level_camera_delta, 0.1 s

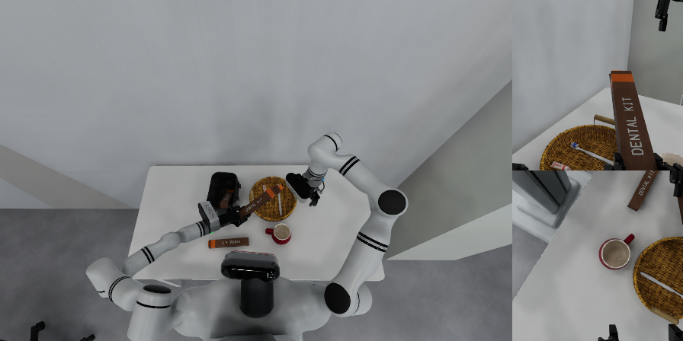R 172 908 390, -2 100 -2, -54 0 84, 57. L -69 1042 379, 76 44 47, 53 0 -85, 34. Camera 1269, -2 87 49, 100 2 0

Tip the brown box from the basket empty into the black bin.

R500500500500500500501 L495505501499499501489
